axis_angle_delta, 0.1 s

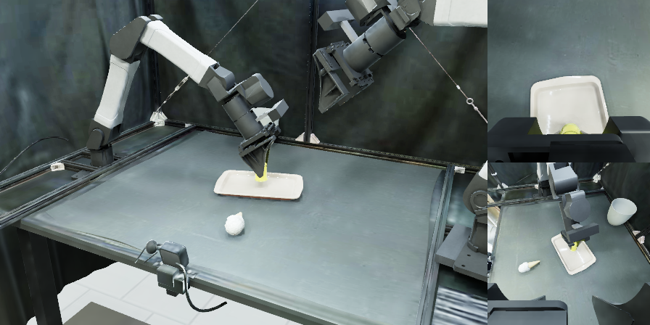R 49 -164 261, 12 73 -67, 99 -16 0, 74. L 107 35 47, 14 -56 -81, -97 -23 -1, 29. Camera -835 -453 495, 81 46 -37, 50 -87 0

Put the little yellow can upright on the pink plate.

right position: 0.0 0.0 0.0
left position: -0.2 0.9 -1.9; rotation: 0.97 0.23 0.02 2.0; gripper: 0.0
